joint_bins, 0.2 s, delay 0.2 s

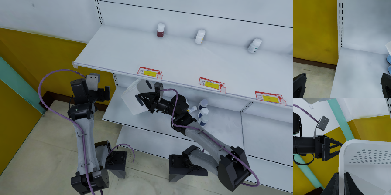R joints 37 57 34 29 -31 29, 219 46 339, 37 93 9, 85 -30 -44, 5. L joints 18 48 59 -44 16 9, 271 265 311, 85 -2 -52, -2 -100 2, 90. Camera -196 -5 964, 54 3 -84, 6 -100 0

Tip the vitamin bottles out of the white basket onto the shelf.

138 144 137 114 132 98 0 128 128 128 128 128 128 255
